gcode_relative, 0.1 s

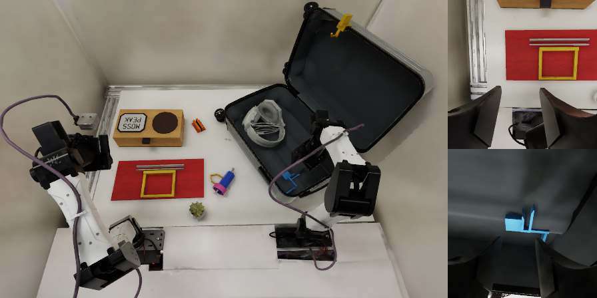R 253 -311 98, 7 -2 -100, -83 -56 -4, 45. L 192 369 278, 67 3 -74, 3 -100 -1, 51. Camera -180 5 950, 52 -2 -86, -2 -100 2

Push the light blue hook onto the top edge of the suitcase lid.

T1 G91 G1 X-1.8 Y-0.3 Z-2.0 A-0.3 B0.4 C0.0 S46.3
T2 G91 G1 X0.0 Y0.0 Z0.0 A0.0 B0.0 C0.0 S51.6
